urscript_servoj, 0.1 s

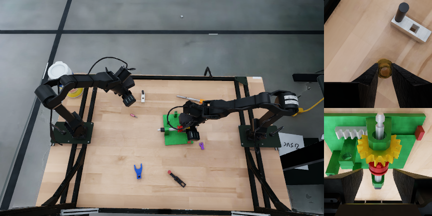R joints -6 93 52 -18 -7 -10, 24 -86 80, -7 51 -86, -100 -10 2, 50. L joints 45 91 48 -25 2 10, 225 218 53, 22 -28 -93, -83 -56 -3, 16. Camera -290 17 1021, 41 1 -91, 1 -100 0
servoj([-0.1072, 1.6191, 0.9008, -0.3221, -0.1140, -0.1805]) # right
rq_move(96) # right
servoj([0.7883, 1.5962, 0.8344, -0.4338, 0.0335, 0.1688]) # left
rq_move(204) # left

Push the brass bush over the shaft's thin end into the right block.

servoj([0.6180, 1.5241, 0.7923, -0.3003, 0.0217, 0.2456]) # left
rq_move(251) # left
